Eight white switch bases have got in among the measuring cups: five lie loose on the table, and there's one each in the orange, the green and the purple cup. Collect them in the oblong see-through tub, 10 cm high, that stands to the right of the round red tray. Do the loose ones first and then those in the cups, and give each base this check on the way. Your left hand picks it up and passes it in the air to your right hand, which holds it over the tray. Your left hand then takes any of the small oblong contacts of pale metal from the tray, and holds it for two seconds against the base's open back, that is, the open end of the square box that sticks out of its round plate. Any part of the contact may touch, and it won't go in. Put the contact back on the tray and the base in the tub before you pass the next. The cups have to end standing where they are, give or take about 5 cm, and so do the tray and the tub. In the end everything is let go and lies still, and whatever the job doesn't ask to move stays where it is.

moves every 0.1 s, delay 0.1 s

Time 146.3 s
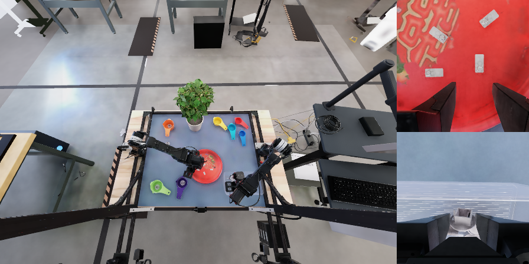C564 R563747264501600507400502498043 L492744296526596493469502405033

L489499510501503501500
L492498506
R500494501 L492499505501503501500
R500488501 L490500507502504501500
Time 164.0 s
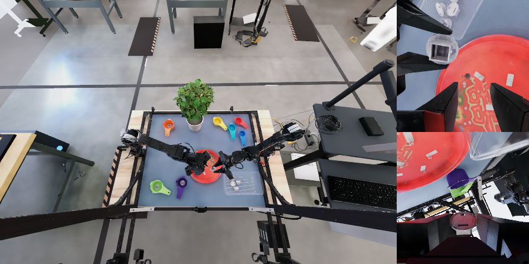C564 R523720287412535468516459410032 L508724291559579487428545448029

L483525503493489508500
L483525503493489508500
L484524502493489508500
L486521502494489508500
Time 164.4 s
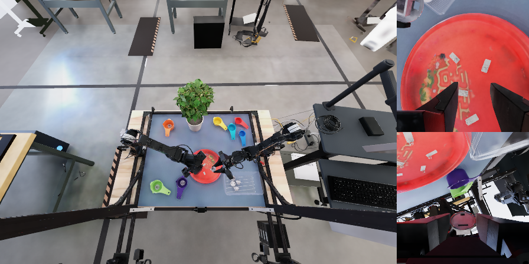C564 R523720287412535468516459410032 L501733292552584488433532433029

L491512502496493505500
L493510501496492505500
L493511501496491507500
L495507501497493505500
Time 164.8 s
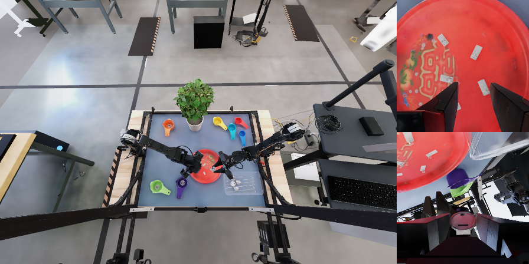C564 R523720287412535468516459410032 L497738293546588489440522423029

L495506501496492505500
L495506501496490506500
L497505501497492505500
L497504501497492505500
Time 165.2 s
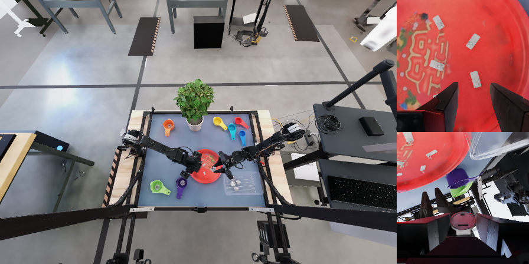C564 R523720287412535468516459410032 L496740293541591490448514416029

L497505501496491507500
L498503500497492505500
L498503501497492505500
L497504500497490507500
